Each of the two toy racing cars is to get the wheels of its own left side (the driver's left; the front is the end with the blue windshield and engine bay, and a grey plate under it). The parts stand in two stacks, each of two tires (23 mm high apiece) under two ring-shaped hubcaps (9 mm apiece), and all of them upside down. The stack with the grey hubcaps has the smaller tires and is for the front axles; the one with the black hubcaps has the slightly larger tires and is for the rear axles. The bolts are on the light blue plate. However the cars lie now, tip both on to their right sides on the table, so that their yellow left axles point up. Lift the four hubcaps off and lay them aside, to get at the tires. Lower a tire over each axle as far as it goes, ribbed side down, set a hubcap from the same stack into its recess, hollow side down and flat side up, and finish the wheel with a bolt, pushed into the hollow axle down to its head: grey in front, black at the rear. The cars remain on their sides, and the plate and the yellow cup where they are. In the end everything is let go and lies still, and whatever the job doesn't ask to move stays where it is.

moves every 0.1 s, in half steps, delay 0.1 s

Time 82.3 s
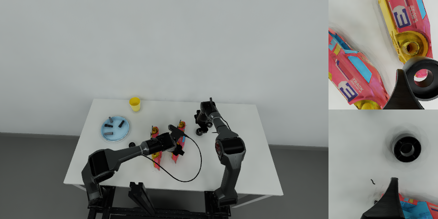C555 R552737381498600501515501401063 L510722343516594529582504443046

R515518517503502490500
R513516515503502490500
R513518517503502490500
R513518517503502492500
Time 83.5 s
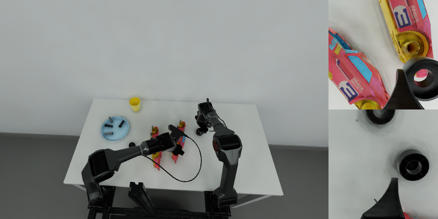C555 R556743383505600500512499401063 L510722343516594530582504443046

R504504506
R502504502
hold
hold
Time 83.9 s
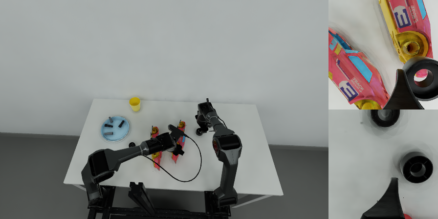C555 R556743384507600502512501401063 L510722343516594530582504443046

hold
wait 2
R502512500 L504504506
R502522500 L507506512
R502542500 L513510523502502500490
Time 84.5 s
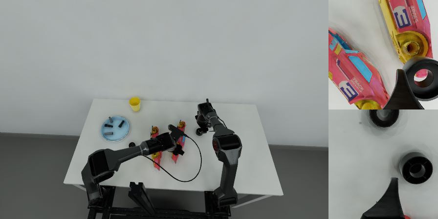C555 R556744384507600501512501401063 L510722343517594530582504443046

R504550500 L518518529
R504546502 L518524527502502504490
R504538502 L517526523
R504532504500500500500 L515524519
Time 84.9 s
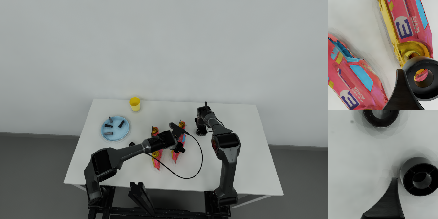C555 R556751383507600501513500401063 L512722346517594530582504443046

R504522502 L511520513
R504510502 L509520509
R504502502 L508520507
R504500502 L508524505
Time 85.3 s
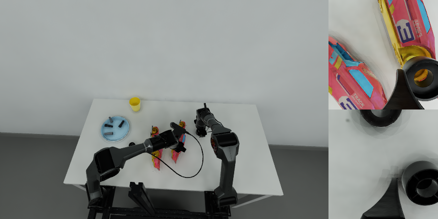C555 R556756383507600501513500401063 L513724348516594531582505444046

L506526506
L504528504
L502528504
L500526502
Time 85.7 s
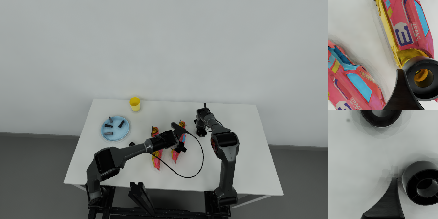C555 R556756384507600501513500401063 L514725349517593531582504443046

L500522502
L500522502
L500520502
L500520502
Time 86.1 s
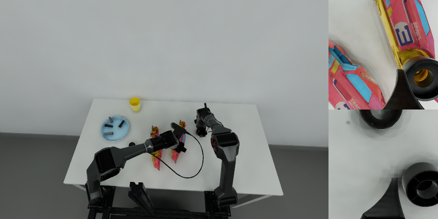C555 R557756384507600501513500401063 L514726349517593531582504443046

L500516502
L500512502
L500506502
L502506502
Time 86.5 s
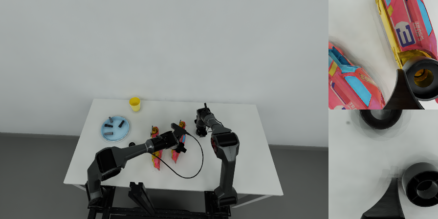C555 R557756384507600501513500401063 L514728349517594531582505443046

L502506502
L502504504
L504504504
L504504506
L504506506
L502508506
L502510504
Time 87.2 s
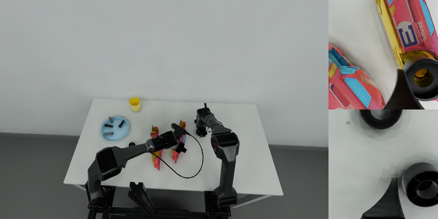C555 R557756384507600501513500401063 L514728349517594531582505443046

L502508502
L500508502
L500510502
L500508502
L500508502
L500508500
L500508500
L500506500
R500498500500500500472 L500500500
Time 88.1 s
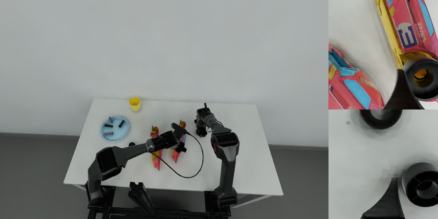C555 R557756384507600501513500401063 L514728350517593531582504443046

R500498500500500500472 L500492500
R500498500500500500484 L498484498
R500500500500500500490 L498470498
R500500500500500500490 L491454481
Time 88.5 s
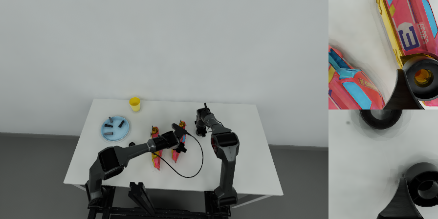C555 R557756384507600501513500401046 L514731350515594531582506442046

R500500500500500500490 L482450467
L482452465
R500486500 L480452461
R500476500 L482458463
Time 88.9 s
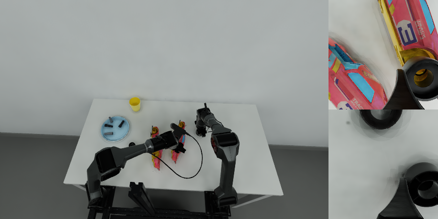C555 R557756384507600501513500401046 L512727348515594531581506442046

R498470500 L482462467
R500466500 L484464471
R500468498 L484464475
R500472496 L487466479
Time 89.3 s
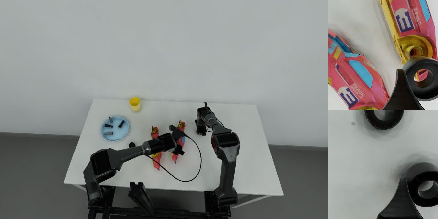C555 R557753384507600502512501401046 L510725344515594530581506442046

R498480496 L493472488
R498484498 L500478496
R498488498 L502480502
R498488498 L500480500
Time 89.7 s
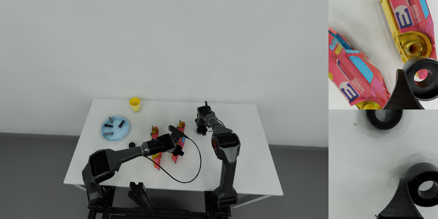C555 R557751384507600502512501401046 L510724343515594530581506442046

R498490496 L502480500
R498490496 L502478498
R498490498 L502478496
R498494498 L502478496
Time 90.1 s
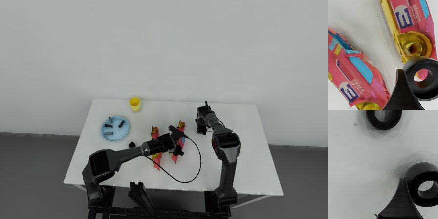C555 R557750384507600501512500401046 L510724343515594530581506442046

L502478496
L500480498
L498484498
L498486498
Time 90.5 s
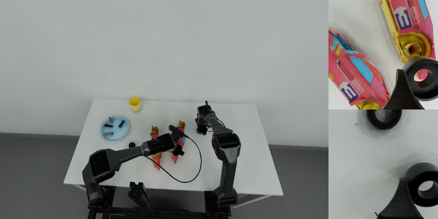C555 R557750384507600501513501401046 L510723343515594531582506442046

L500490500
L500494500
hold
hold
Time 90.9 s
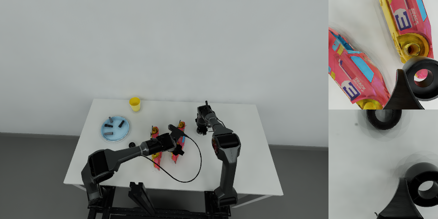C555 R557750384507600501513501401046 L510722343516594531582505443046

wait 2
L504504506
L507508510
L515518521500500498490
L520528527500502496490
L518528525
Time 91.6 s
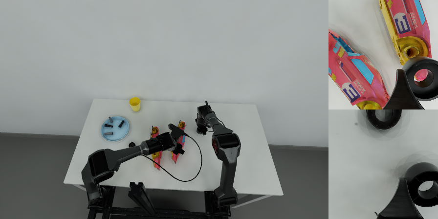C555 R557750384507600501513501401046 L511721344517593532582505443046

L519528519
L519528515
L517528509
L512528505
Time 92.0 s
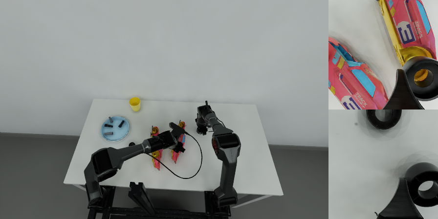C555 R557750384507600501513501401046 L512724348517593532582505443046

L510526501
L508528500
L504530498
L502532498
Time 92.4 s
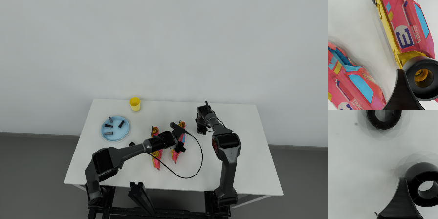C555 R557750384507600501513501401046 L513725349519593533581504442046

L502528498
L502524498
L502522498
L502522498
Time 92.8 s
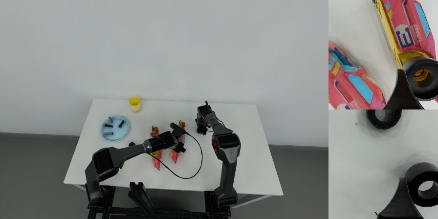C555 R557750384507600501513501401046 L513726349519593533581504442046

L502522498
L502520498
L502512500
L502506500
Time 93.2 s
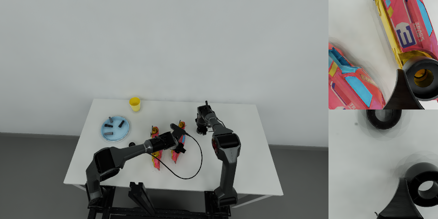C555 R557750384507600501513501401046 L513728349518593532581504442046

L502502502
L502504502
L502504504
L504504506
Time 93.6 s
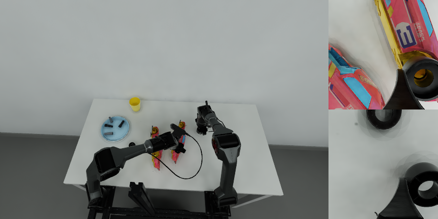C555 R557750384507600501513501401046 L514728349519593531581503442046

L502506506
L502508504
L502506502
hold
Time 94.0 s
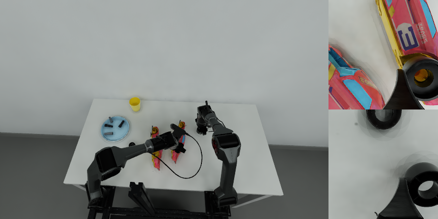C555 R557750384507600501513501401046 L514730349518593531582504442046

hold
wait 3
L502504502494500504490
L502506502487500511490
L500510502483498513490
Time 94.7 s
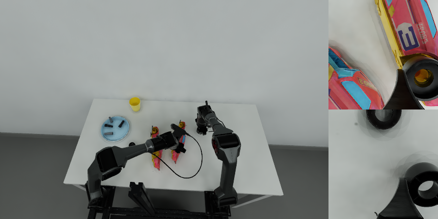C555 R557750384507600501513501401046 L514731350518594530581503442046

L496514500481498515490
R490486493500500506490 L494510498487498511490
R479472485501502512490 L494504496492500506490
R464454476501502522490 L496500496496500504514
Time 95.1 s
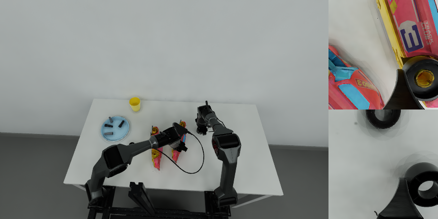C555 R557750384507600502513501401046 L515732350513597523582503442046

R454442467502504528490 L496500496498500504513
R450440463502504530490 L496498496498500504509
R449438461500504530490 L496500496
R449438461500504530490 L496500496
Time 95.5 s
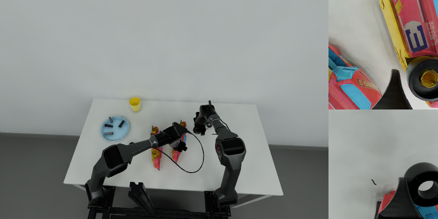C555 R549739379491600504510505401046 L514732351512597522582503443057

R449436459500504532490
R449436459502504532490 L498490496
R449436459502504532490 L498480496500500498500
R451436461502504532490 L498472496502500496500
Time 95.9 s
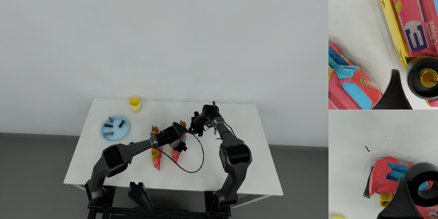C555 R540729373474596506506508401046 L514732350511597522582504443057

R451436461502504534490 L492462497497500490508
R451436459502504534490 L484452497493500486508
R451436461502504532490 L478448497491500485505
R451436461502504532490 L466450500485496483500
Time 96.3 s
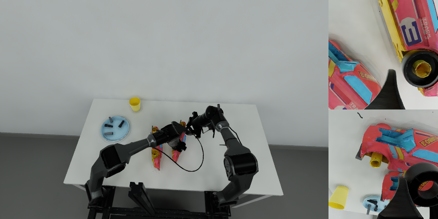C555 R532718366458590509502511401046 L513728349514597519582499442065

R451434461502504534490 L458454499479494481500
R451436461500504534490 L456456497475494480500
R445424455502504538490 L451438491474494470500
R439414450503504542490 L447422487476494461500
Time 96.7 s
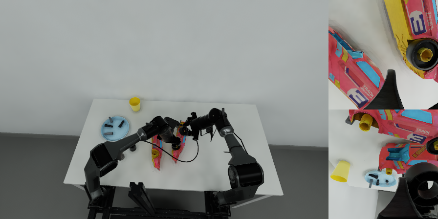C555 R524707360442581512497513401046 L506721350523597508583485446065

R434404444503504548490 L447404481479492455500
R432398442501504550490 L450396475483490451500
R436398442501504550490 L454396469487488451500
R438396442501504550490 L458398465489488449500
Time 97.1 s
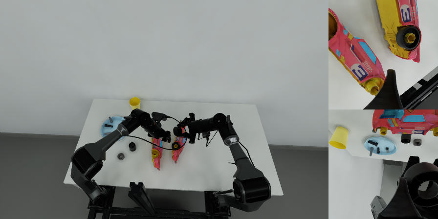C555 R514691352425564516492515401046 L498707348545589498579459454065

R442396441501504550490 L461402460491486448500
R446394443501502550490 L465404458493486448500
R453392447501504550490 L471410458493484448500
R459390450501504550490 L475414457493484450500
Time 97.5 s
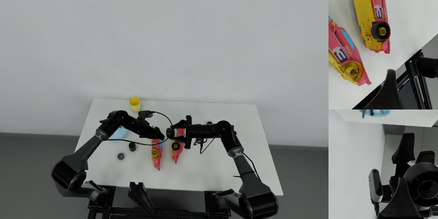C555 R505675340411541516488514402046 L491691342568573498568436464065

R465390452499504550490 L479420459491484450500
R469390454499504550490 L484422461491484448500
R478410465499504542490 L488424465489484449500
R486428475498504532490 L490424469489486449500
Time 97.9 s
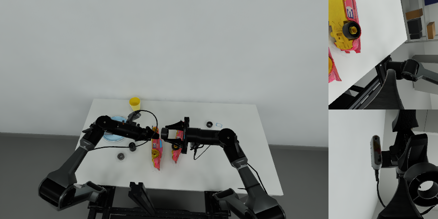C555 R499658331403517517485512402046 L488679336585552502551418473065

R494458492497504520490 L492422472487486449500
R498480502497504510490 L494422474487488449500
R498492506496502506490 L494420474489490451500
R499496508 L493424476489492455500
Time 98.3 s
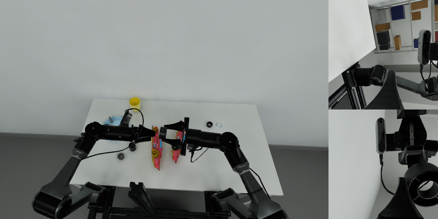C555 R498651328402507518483510402046 L487667333596528506528406483065

R499496508 L493438480492492464500
R500496506 L499450484494494472500
R500498506 L503460488495496478500
R500500506 L505466492495496480500
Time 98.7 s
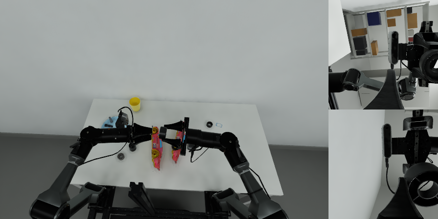C555 R498650328402505518483510402046 L487657330599510508511401488065

R498500506 L506470494495496484500
R498502504 L504476494497496486500
L508484496497496490500
L512488497498496492500
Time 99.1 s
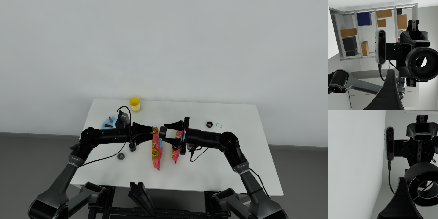C555 R498650329402505518482509402046 L488653328600502508503401490065

L514492499500496496500
L512494501500494496500
L508496503
L502496504
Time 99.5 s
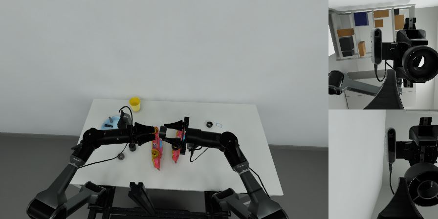C555 R498650329402505518482509402046 L491652328600500508501400491065

L500498504
hold
hold
L510498503
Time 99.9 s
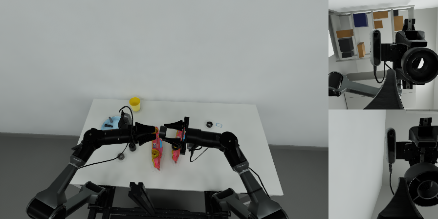C555 R498650329402505518482509402046 L491652328600500509501400491065

L518496503
L522496503
L514498505
L514496507
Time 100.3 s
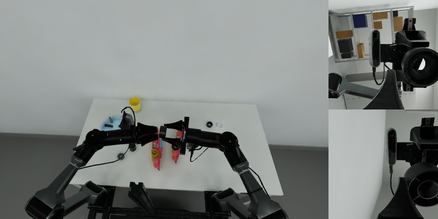C555 R498650329402505518482509402046 L493652327600499510500400491065

L516494507
L518492507
L518492507
L516494507
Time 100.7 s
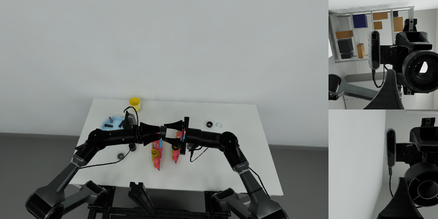C555 R498651329402505518482509402046 L496651328600499510500400491065

L512496507
L506496506
L504496506
L502494504
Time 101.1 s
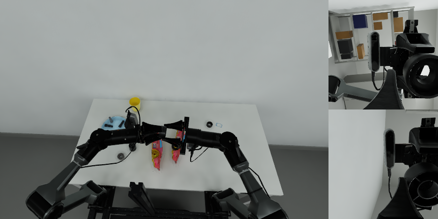C555 R498651329402505518482509402046 L497651328599499510500400491065

L502496504
L502496504
L502498504500500500470
L502498502500500500470
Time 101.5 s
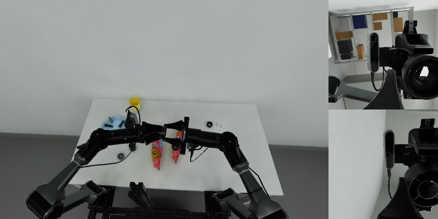C555 R498651329402505518482509402046 L498651328599499510500400491065

L500498502500500500482
L500498500500500500490
L500500500500500500490
L500500500500500500490
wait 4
R500498500500500498519
